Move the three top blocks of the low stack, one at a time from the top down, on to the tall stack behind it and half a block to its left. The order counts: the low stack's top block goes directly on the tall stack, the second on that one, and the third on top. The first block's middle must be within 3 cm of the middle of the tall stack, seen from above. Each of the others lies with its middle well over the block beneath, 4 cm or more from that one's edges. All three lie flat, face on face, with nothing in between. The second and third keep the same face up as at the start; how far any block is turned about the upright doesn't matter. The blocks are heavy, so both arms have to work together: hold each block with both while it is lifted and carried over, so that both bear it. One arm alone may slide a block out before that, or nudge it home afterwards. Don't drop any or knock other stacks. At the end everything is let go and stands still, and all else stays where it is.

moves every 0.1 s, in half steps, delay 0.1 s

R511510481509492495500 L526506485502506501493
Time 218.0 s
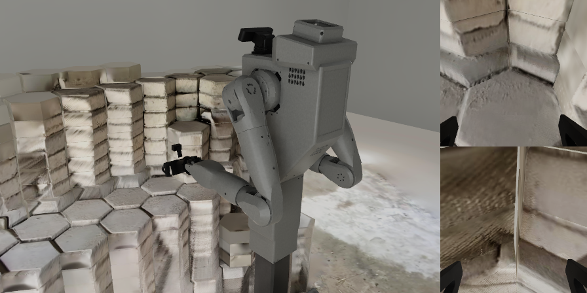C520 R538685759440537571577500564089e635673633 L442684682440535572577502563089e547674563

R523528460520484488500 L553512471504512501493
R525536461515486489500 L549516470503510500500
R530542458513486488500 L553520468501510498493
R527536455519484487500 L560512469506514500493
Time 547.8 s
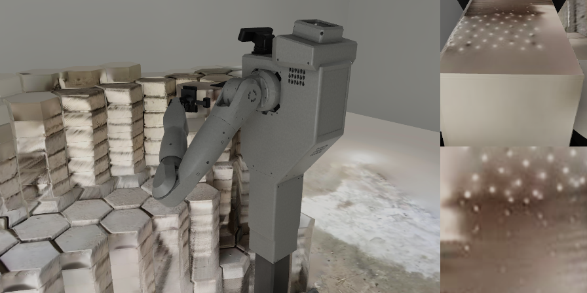C520 R489601719404496527504400498074e631660727 L473601701529499596497600502074e462653553

R498520499499500492490 L508514499
R497520500499500492490 L508514499
R497520500499500492490 L507514498496504499490
R498520499499500492490 L507514498496504499490
R497520500499500492490 L508514499496504499490
R497520500499500492490 L508514499496502499490
R497520500499500492490 L508514499496504499490
R498520499498500490490 L508516499494504498490
R497520500498500490490 L508514499494504498490
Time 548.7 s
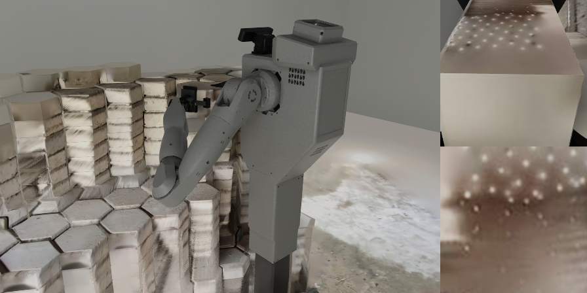C520 R489601719404495528505400497074e631660728 L473601701529498596496600503074e462653553

R497520500498500490490 L507514498496502499490
R497520500498500490490 L507514498
R497520500498500490490 L506512500
R497522500498500490490 L506512500
R497520500498500490490 L506512500
R497520500498500490490 L506512500
R497520500498500490490 L506512500
R497520500498500490490 L506512500
R497520500498500490490 L506512500
R497520500498500490490 L506512500
R498516499497500487490 L507510498492502501490
R498512499496500483490 L507508498489502501490
R498512499495500481490 L508510496487502503490
R500512500497500482490 L508508496489502504490
R501514498500500484490 L508510496491502508490
R501516498499500486490 L510510498492502509490
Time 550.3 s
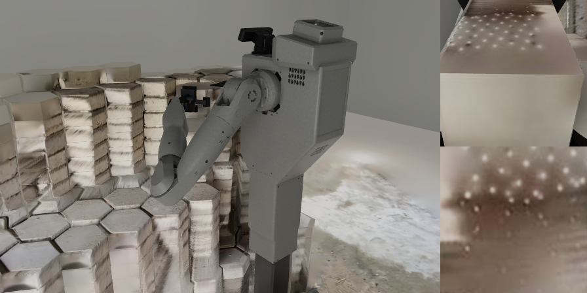C520 R489601719404498528502400500074e629659729 L473601701529500596500600500074e461651553

R501516498500500484490 L510510498492502509490
R501516498500500484490 L510508498492502509490
R501518498500500487490 L510510498492502509490
R501518498501500490490 L508510496494502510490
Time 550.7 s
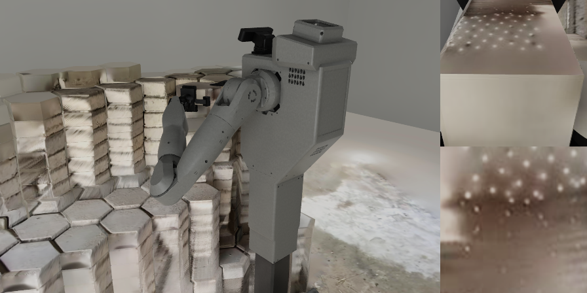C520 R489600719404500528500400500074e629659730 L473600701529501596501600499074e460651553

R503518500501500490490 L510510498495504509490
R503516500499500492490 L508508496495504506490
R503516500499500492490 L507508498496502505490
R502514501498500493490 L507508498
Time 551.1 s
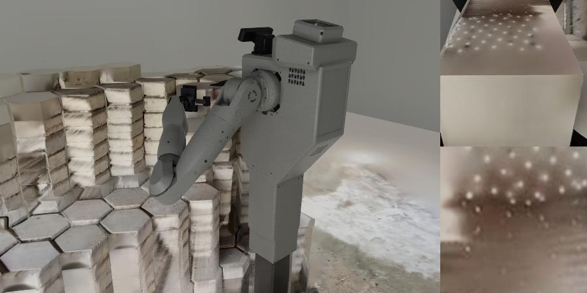C520 R489600719404501527499400499074e628659730 L474601701529503596499600497074e459651553

R500514503498500493490 L504506498
R499514502 L503506500
R499512502 L503506500
R499512502 L503506500
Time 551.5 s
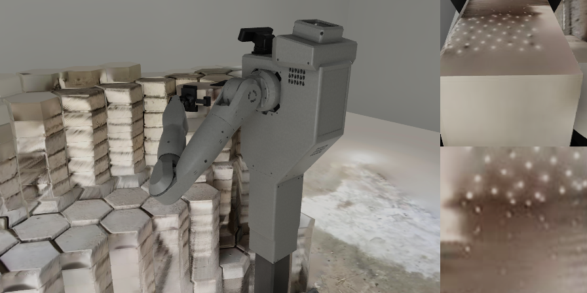C520 R489600718404501527498400499074e628659730 L474601701529503596499600497074e459651553

R499510502 L503506500
R499510502 L503506500
R499510502 L503506500
R500508500 L503506500
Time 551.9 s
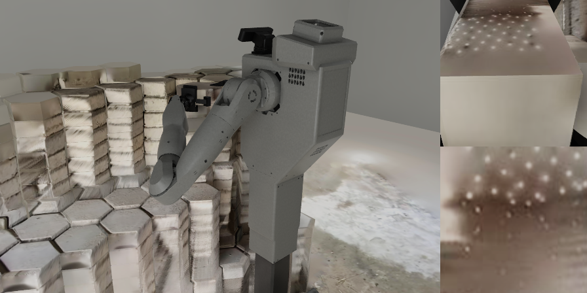C520 R489600718404502527498400499074e628659730 L474601701529503596499600497074e459651553

R500508500 L503506500
R499508502 L501506498
R500506500 L503506500
R500506500 L503506500
R500506500 L503506500
R500506500 L501506498
R500506500 L503506500
R500506500 L503506500
R500506500 L503506500
R500506500 L503506500
R500506500 L503506500
R500506500498500499517 L503506500499502502516
R500506500498500499517 L503506500499502502516
R500504500497500500516 L501504498499502502515
R497514497493500499500 L488512505496496492500
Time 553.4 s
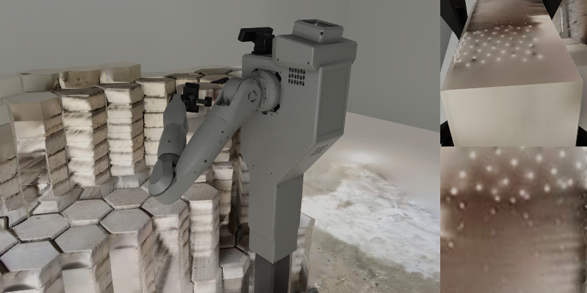C520 R489599719404501528498400496088e628659730 L476600700531504595492600498087e459650553

R496518499494500498500 L486514507495496491500
R496516499 L488514505496496492500
R497516497 L488514505
R497514497 L491514505
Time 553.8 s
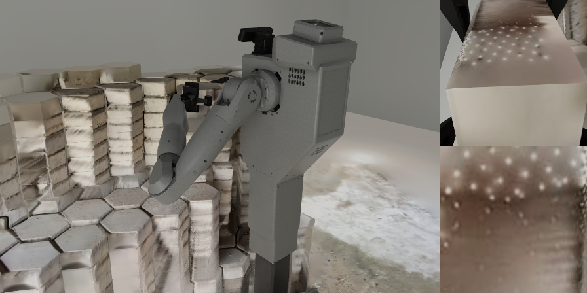C520 R489599719404500528499400497091e628659730 L476599700531503595495600498090e459650553

R497514497 L492510504
R497514497 L493508502
R497512497 L496508502
R497512497 L497506500
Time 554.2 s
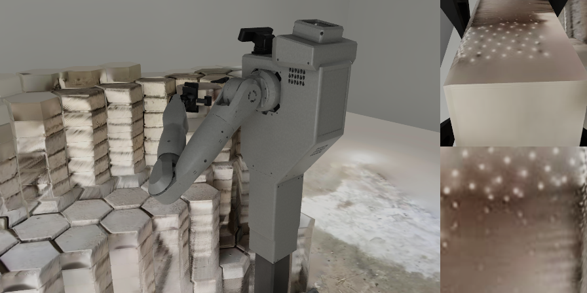C520 R490599719404500528499400498091e628659730 L475599701531503595496600499090e459650553

R497510497 L499504502
R498508496
R500506497
R500506500
R500504500
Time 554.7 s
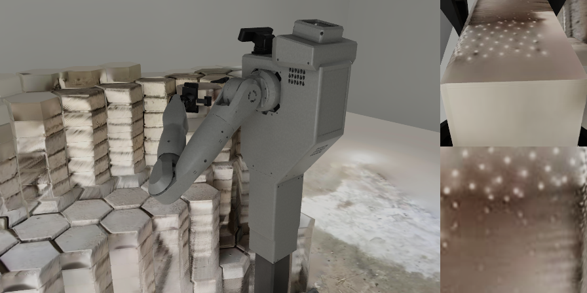C520 R490599719404500528499400498091e628659730 L475600701531503595496600498090e459650553

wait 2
R510500488 L503496484503500500500
R519498477 L509490468506500500500
R530498468500500503500 L503496453
R535500464 L501500446
R539504463 L490502440
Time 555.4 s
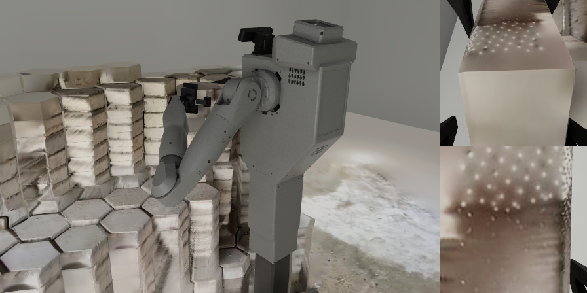C520 R493599715404500528499400498091e631659729 L474599695529502596496600500090e463649547

R542504462500500503500 L490502437
R538504467 L488512433
R533506470502500501500 L485512430
R520502483e519508477 L491508451e550498459
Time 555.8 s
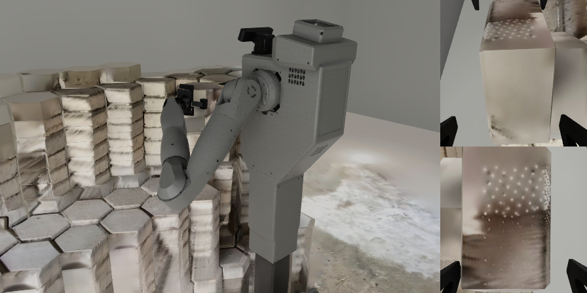C520 R500599708404498528501400498091e637659726 L470598683530501595495600500090e470646536

R511500493e511510478 L495508456e548500467
R507502495 L496506458
R505502494 L494502464
R503500497499500502460 L496506471
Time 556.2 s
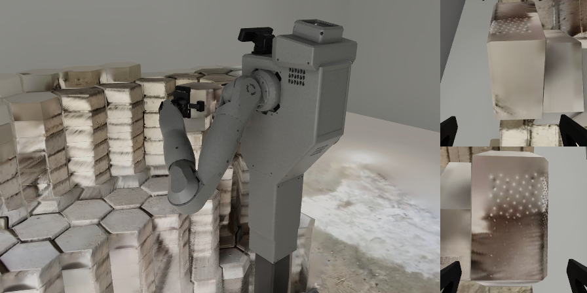C520 R502600706404498528501400497091e640660723 L468598675530501595495600501090e479646529

R501500498499502502460 L498504475
R501500498500502500460 L495500478
R500498500502500501460 L499504483
R498498499502500501461 L500502487
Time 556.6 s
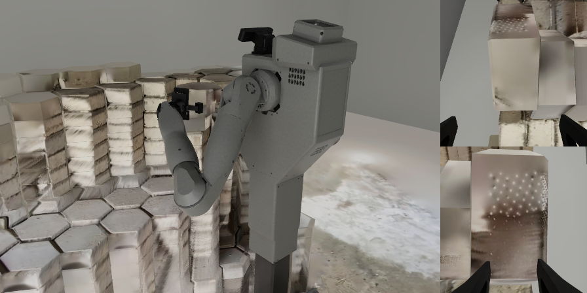C520 R503600706404498529501400497032e640660722 L467599670530501595496600500090e484646526

R500498500500500500476e499508489 L500502487
Re499508489 L499500486
L497500485
L499500489
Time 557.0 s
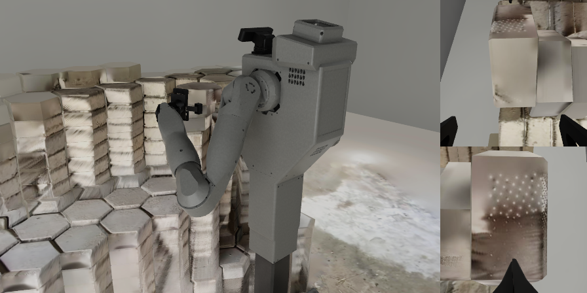C520 R503600706404498529501400498000e640661721 L466599668530501595496600500090e486646525

L502502494e501488490
L504502498e496488492
hold
hold
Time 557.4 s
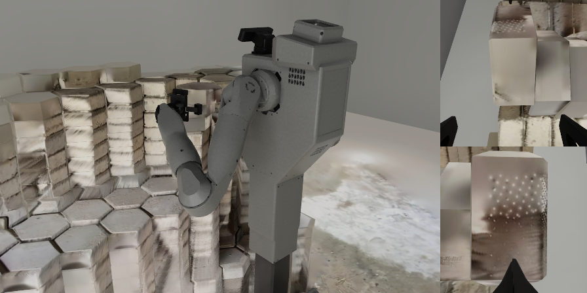C520 R503600705404498528501400497000e639661721 L466600667530501595497600500090e487645523

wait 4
R491498505
R482496509
R477494512
R476496516
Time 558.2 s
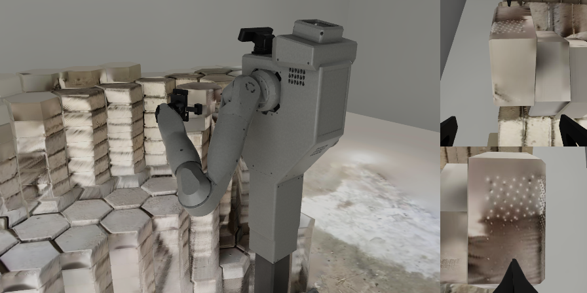C520 R502599705404498528502400497000e638662721 L466600667530501595497600500090e487644523

R478498513
R480498512
R477498512
R474498515
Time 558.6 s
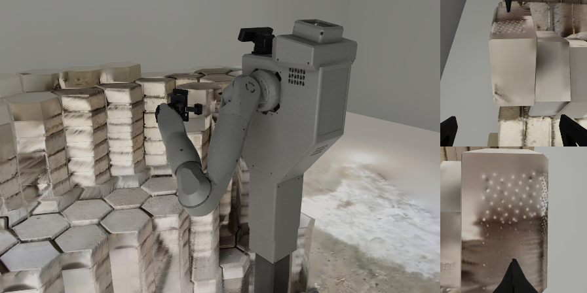C520 R499599707404499528501400498000e634663722 L466599667530501595497600500090e487644523

R500500500500500500500
R500500500
R507502498
R506502500
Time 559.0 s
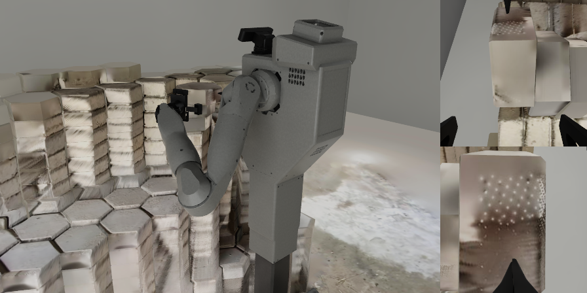C520 R499598707404499528501400498000e633663722 L466599667530501595497600500090e487644523

R506502500
hold
hold
hold
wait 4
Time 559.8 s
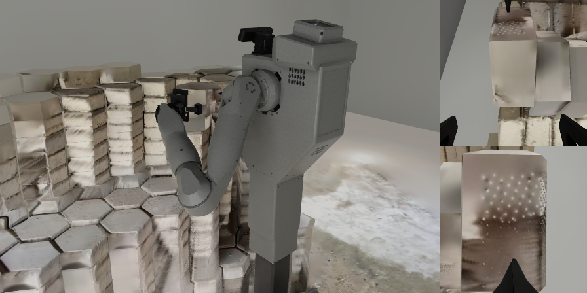C520 R499599707404499528501400498000e634663722 L466599667530501595497600500090e487644523

R495504503
R491506505
R488506505
R486504507
R485502508
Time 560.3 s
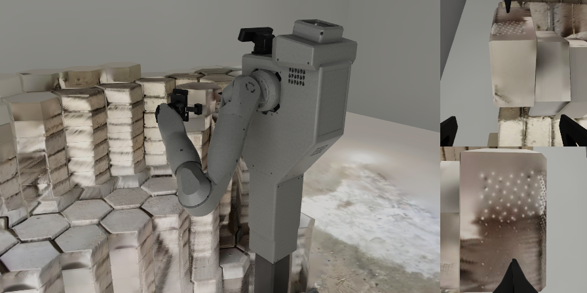C520 R499599707404498528501400498000e634663722 L466599667530501595497600500090e487644523

R485502508
R484502510
R481504510
R481504510
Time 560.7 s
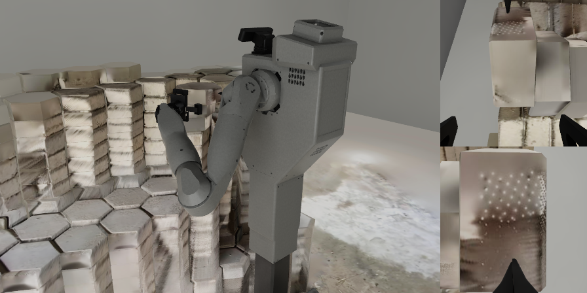C520 R499599707404499529501400498000e634663723 L466599667530501595497600500090e487644523

R481504510
R481504510 Le495492493
R500500500
R500500500 L500500500
R493508505
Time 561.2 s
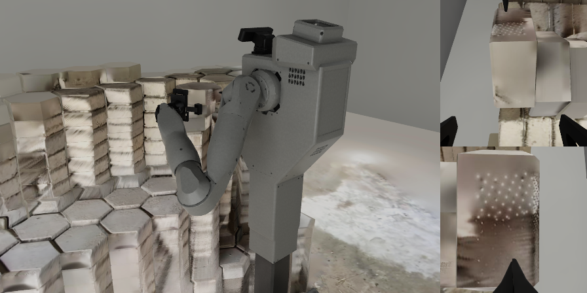C520 R500597707404497528502400497000e635662723 L466599667531501595497600500090e487643522

R493506505
R500500497
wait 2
R489500504
R478500510
R473498514
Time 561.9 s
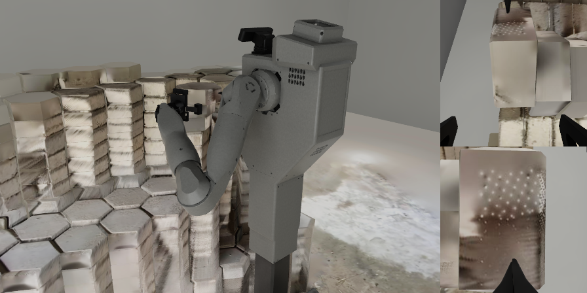C520 R499598708404499529501400498000e634662723 L466599667530501595496600500090e486643522

R466500516
R500500500
R500500500
R492510504
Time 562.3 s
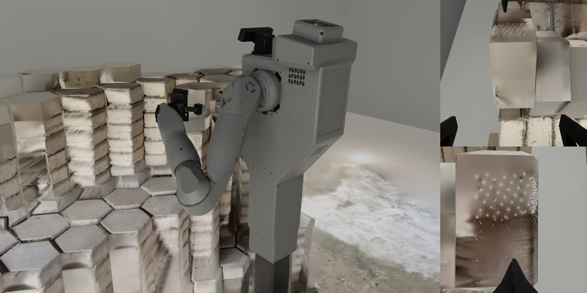C520 R500597706404498528501400498000e634662724 L466599667530501595496600500090e486643522

R493506505
hold
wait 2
R512500495
R526500491
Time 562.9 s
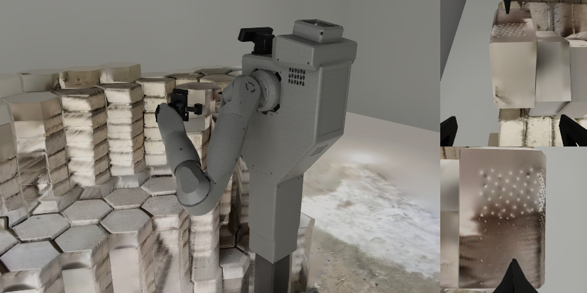C520 R499598707404499529501400498000e635661724 L466599667530501595496600500090e486643522

R541510495498494499540
R547522506498490499540
R552536510500486494540
R550544508499486492540
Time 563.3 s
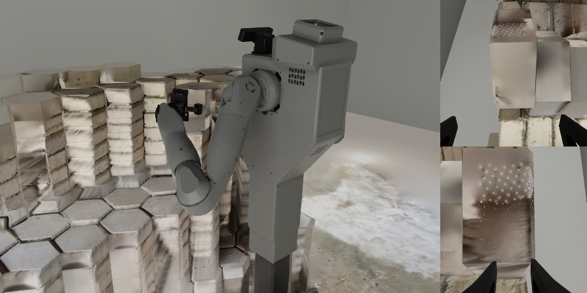C520 R506598707403497524503400499036e647656723 L466599667530501595496600500090e486643522

R537534505500490494540
R533530504500492494534e579444490
R530526502498490496517
R527522502498492496506
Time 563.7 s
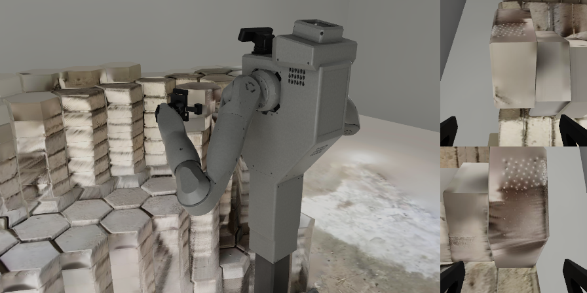C520 R513602709401498517502400499087e665645722 L466599667530501595496600500090e486643522

R521526500500494494500
R518518500500494497500
R516514500
R514516502498496496500
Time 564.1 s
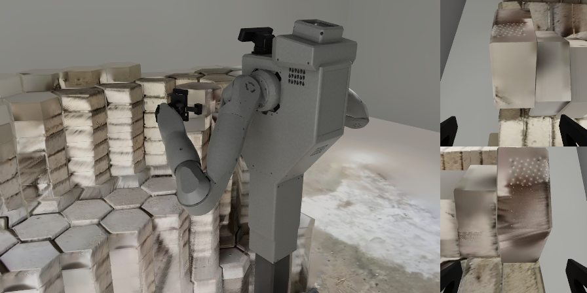C520 R518605709401498513501400499089e674636721 L466599667530501595496600500090e486643522

R513514500
R514514502500496497500
R508512499
R504510498
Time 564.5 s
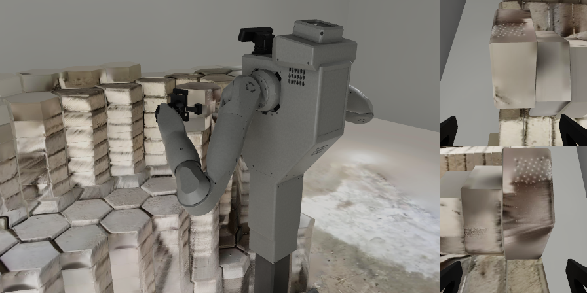C520 R520606710401499511501400499089e679631721 L466599667530501595496600500090e486643522

R501504498
hold
hold
hold
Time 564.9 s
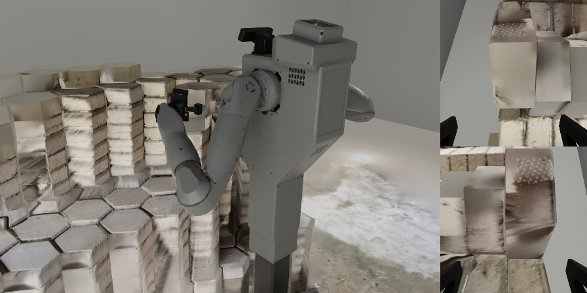C520 R520607710401500511500400499089e680629721 L466599667530501595496600500090e486643522

hold
hold
hold
hold
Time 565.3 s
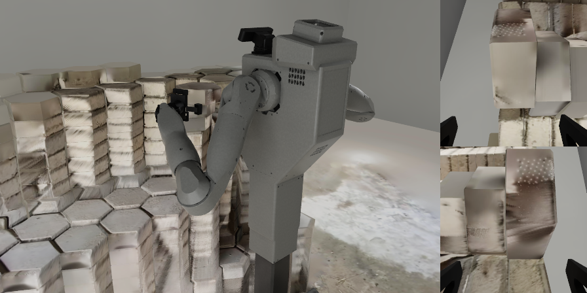C520 R520607710401500511500400499089e680629721 L466599667530501595496600500090e486643522

hold
hold
hold
hold
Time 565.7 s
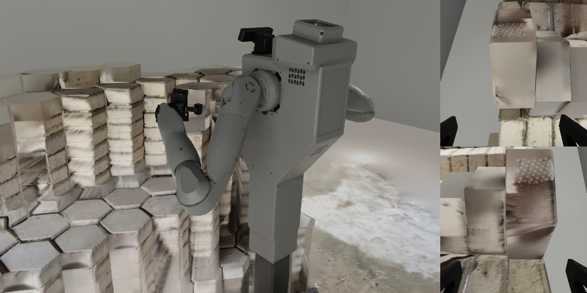C520 R520607709401500511500400499089e680629721 L466599667530501595496600500090e486643522

hold
hold
hold
hold
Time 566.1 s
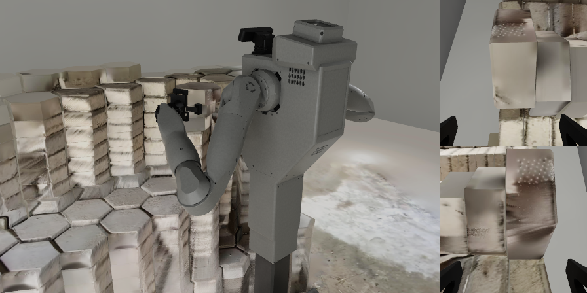C520 R520607709401500511500400499089e680629721 L466599667530501595496600500090e486643522

done
